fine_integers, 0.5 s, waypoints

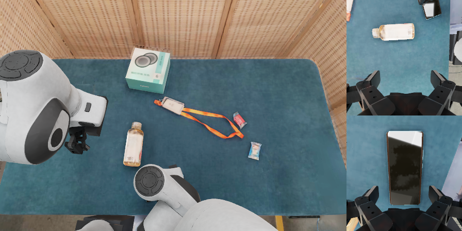R 204 48 61, 1 0 -100, -94 -34 -1, 85. L 323 249 302, -2 2 -100, -100 0 2, 85. Camera 162 -9 908, 36 4 -93, 10 -99 0
20432,4838,6116,-25677,18002,-146,8490,32284,24887,30212,22143,-22233,-479,8489

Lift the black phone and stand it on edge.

20414,5016,5615,-25674,18080,87,8490,32283,24887,30210,22143,-22233,-480,8488
